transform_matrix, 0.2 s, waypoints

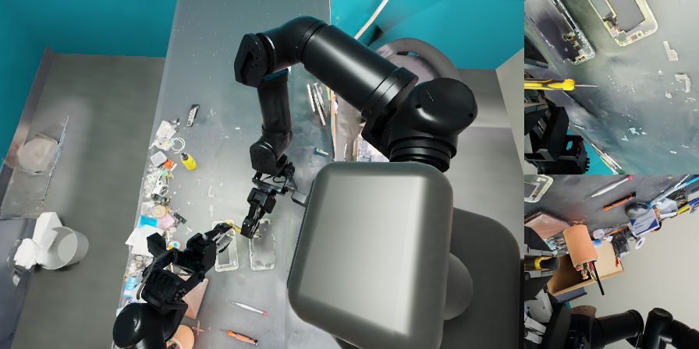R 235 -14 159, 14 99 -5, 33 0 94, 13. L 287 9 173, -34 -66 -67, 11 -74 67, 34. Camera 178 26 897, 9 -28 -96, -95 -30 0
right matrix: -0.933 0.332 0.136 0.235 0.145 0.002 0.989 -0.014 0.328 0.943 -0.050 0.159; gripper: 0.013
left matrix: 0.935 0.109 -0.337 0.287 -0.152 -0.736 -0.660 0.009 -0.320 0.668 -0.672 0.173; gripper: 0.034

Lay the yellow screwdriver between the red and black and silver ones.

right matrix: -0.933 0.332 0.136 0.235 0.145 0.002 0.989 -0.014 0.329 0.943 -0.051 0.159; gripper: 0.000
left matrix: 0.933 0.113 -0.341 0.283 -0.151 -0.738 -0.658 0.003 -0.326 0.666 -0.671 0.165
